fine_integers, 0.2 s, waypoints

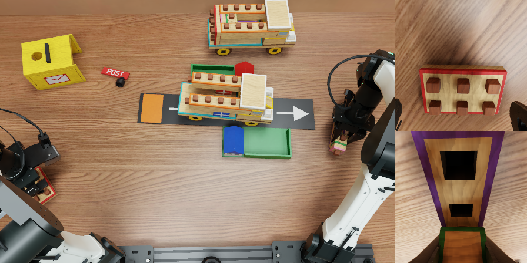R 294 -358 47, -42 16 -89, -37 -93 1, 31. L 210 455 65, -1 -2 -100, -80 -60 2, 93. Camera 18 44 908, 34 -2 -94, -3 -100 1
29389,-35825,4731,-29300,5681,6925,3093,21020,45456,6534,27938,-13948,28,9293

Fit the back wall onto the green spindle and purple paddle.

29401,-35830,4737,-29302,5682,6919,1802,20279,45169,6431,27934,-14165,-13,9380
